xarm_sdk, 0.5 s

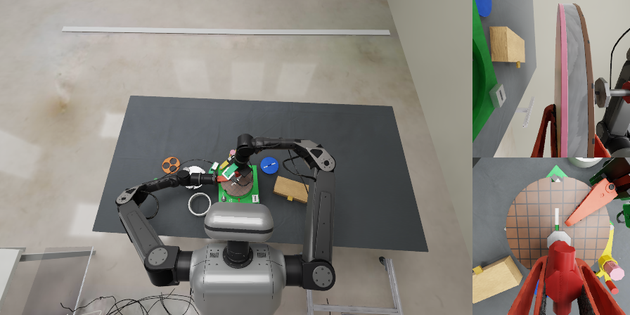R 378 8 284, -15 13 -98, 69 72 0, 22. L 364 48 183, -1 -100 0, -1 0 100, 12. Camera 78 5 1225, 37 1 -93, 3 -100 0
right.set_servo_cartesian([377.6, 8.4, 283.8, -179.7, -11.4, 136.1])
right.set_gripper_position(192)
left.set_servo_cartesian([364.4, 48.0, 182.9, 90.0, -0.4, -0.5])
left.set_gripper_position(102)

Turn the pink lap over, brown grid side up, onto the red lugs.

right.set_servo_cartesian([375.5, 9.1, 277.1, -179.6, -11.4, 137.3])
right.set_gripper_position(5)
left.set_servo_cartesian([364.5, 48.1, 182.9, 89.9, -0.3, -0.5])
left.set_gripper_position(0)
